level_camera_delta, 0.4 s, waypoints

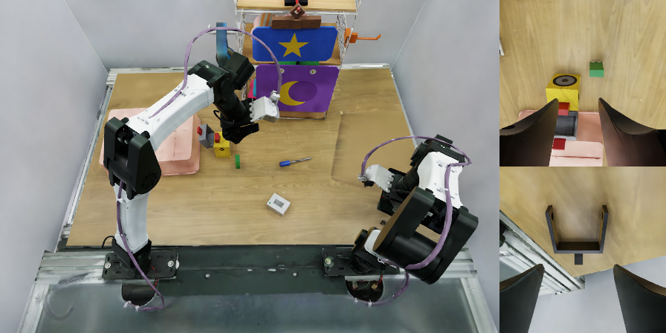R 416 787 300, 0 100 0, 44 0 90, 81. L -51 709 510, 36 93 8, 4 7 -100, 46. Camera 861, -2 87 49, 100 2 0

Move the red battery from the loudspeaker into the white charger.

R500500500 L449497531493501528501
